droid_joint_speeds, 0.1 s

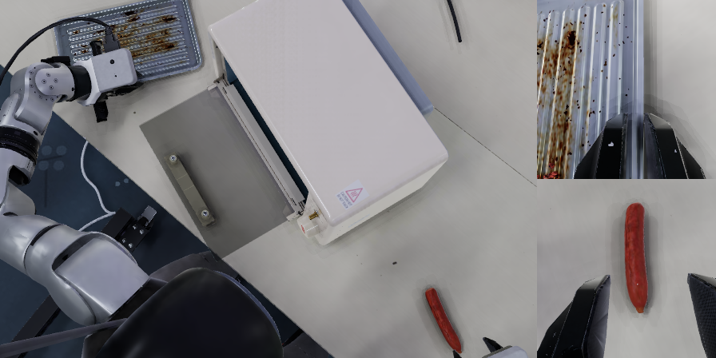R joints -4 -67 -11 2 24 10 73, 249 -234 73, 35 67 -65, 91 -41 6, 40. L joints 18 61 22 24 -19 -6 -52, 222 387 14, 68 -19 -71, -51 -81 -28, 9. Camera 69 -39 919, 19 18 -97, 69 -73 0

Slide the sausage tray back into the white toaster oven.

[0.00, 0.00, 0.00, 0.00, 0.00, 0.00, 0.00, 0.51, 0.02, 0.01, 0.01, -0.03, -0.02, 0.03, 0.01, 0.92]
